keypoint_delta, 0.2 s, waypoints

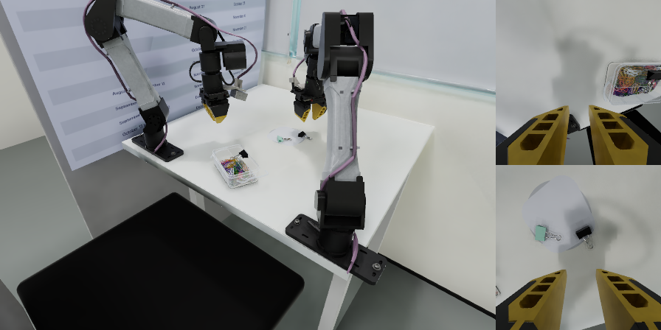R 198 380 831, -1 100 7, 92 -2 39, 38. L -93 364 786, 6 99 -9, 46 -11 -88, 24. Camera 471, 0 56 83, 100 0 0

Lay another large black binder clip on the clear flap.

R494516532509498463496501500 L469502540498496482499501491
